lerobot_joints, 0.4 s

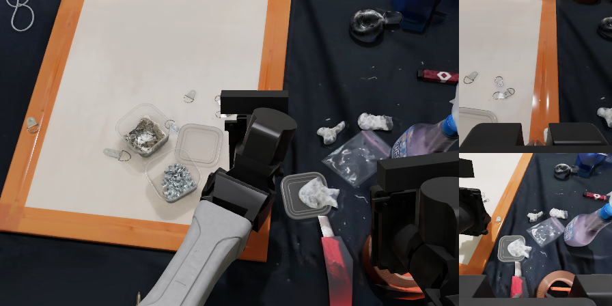R joints 5 89 72 -27 0 0, 410 -194 163, 71 6 -70, 9 -100 1, 28. L joints -28 147 125 -17 -17 -17, 590 -44 33, 78 -9 -61, -8 -100 5, 2. Camera 217 13 836, 42 -2 -91, -4 -100 0
{"right_j1.pos": 5.0, "right_j2.pos": 89.1, "right_j3.pos": 72.4, "right_j4.pos": -27.4, "right_j5.pos": 0.2, "right_j6.pos": -0.2, "right_grip.pos": 38, "left_j1.pos": -28.2, "left_j2.pos": 147.4, "left_j3.pos": 124.7, "left_j4.pos": -17.4, "left_j5.pos": -16.7, "left_j6.pos": -17.2, "left_grip.pos": 3}

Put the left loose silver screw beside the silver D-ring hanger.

{"right_j1.pos": 5.0, "right_j2.pos": 89.1, "right_j3.pos": 72.4, "right_j4.pos": -27.4, "right_j5.pos": 0.2, "right_j6.pos": -0.2, "right_grip.pos": 38, "left_j1.pos": -28.2, "left_j2.pos": 147.9, "left_j3.pos": 122.7, "left_j4.pos": -16.1, "left_j5.pos": -16.4, "left_j6.pos": -17.1, "left_grip.pos": 17}
